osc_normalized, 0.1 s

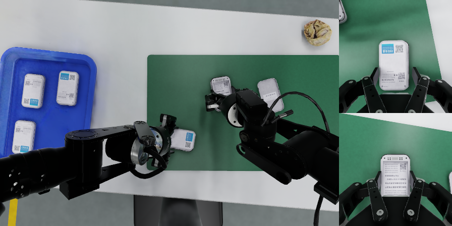R 387 -120 16, 42 9 -90, 21 -98 0, 59. L 235 24 24, -5 -34 -94, -99 15 0, 70. Camera 307 31 695, 1 1 -100, 4 -100 -1

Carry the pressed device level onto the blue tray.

[0.000, 0.000, 0.000, 0.000, 0.000, 0.000, -0.15, -0.001, -0.006, -0.005, 0.000, 0.000, 0.000, -0.62]
